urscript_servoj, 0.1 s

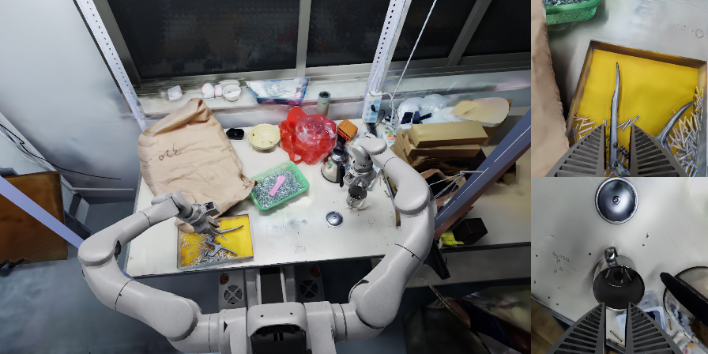R joints 28 -45 -140 -67 5 18 60, 616 -426 148, 14 -19 -97, 81 58 0, 25. L joints -17 66 124 -107 -47 35 -39, 487 222 71, 9 -33 -94, -96 -27 1, 30. Camera -136 13 1378, 56 -1 -83, -7 -100 -3
servoj([0.4851, -0.7894, -2.4356, -1.1725, 0.0945, 0.3069, 1.0547]) # right
rq_move(201) # right
servoj([-0.2967, 1.1584, 2.1616, -1.8679, -0.8236, 0.6051, -0.6863]) # left
rq_move(191) # left

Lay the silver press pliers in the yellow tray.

rq_move(203) # right
servoj([-0.4202, 1.2538, 2.1687, -2.0115, -0.8145, 0.7117, -0.7366]) # left
rq_move(187) # left
